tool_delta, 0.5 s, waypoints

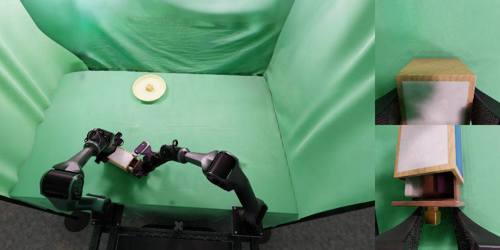R -194 988 318, -62 79 -4, 45 39 80, 39. L -340 983 390, -11 99 4, 49 2 87, 72. Camera 1019, 1 88 48, 100 -1 0

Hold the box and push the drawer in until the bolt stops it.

R504497499500502500501 L500500500500500500459
